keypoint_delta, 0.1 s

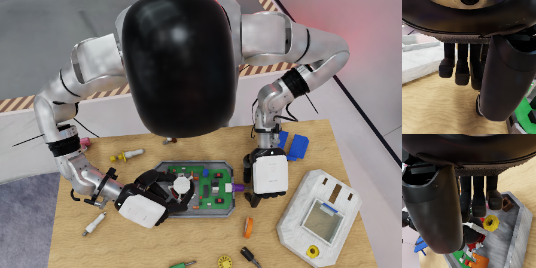R -55 659 135, 61 51 61, 70 0 -71, 45, tips 5 84 207, -10 179 199, -14 78 131, -32 80 122, -51 87 115. L 135 702 136, -50 87 -1, -1 1 100, 23, tips -57 -94 195, -70 -165 185, -50 -79 119, -66 -79 108, -83 -84 96. Camera 895, 0 92 40, 100 0 0

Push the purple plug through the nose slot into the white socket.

R500500500517500482483500517t500499500i500500500m500500500r500500500 L501501500502500496502500506t500500500i500500500r500500500l500500500
